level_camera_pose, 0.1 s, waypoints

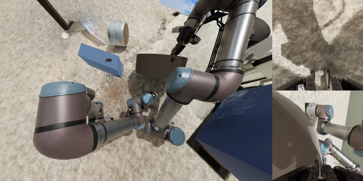R 212 441 324, -46 47 -76, -1 -85 -52, 6. L 102 828 91, 13 99 4, -28 0 96, 26. Camera 837, -4 97 26, 100 4 0
R553610331454547424499415448006 L525707273513599504472500596026

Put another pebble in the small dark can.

R553611332453547425499415447000 L525708273513599504472500596026
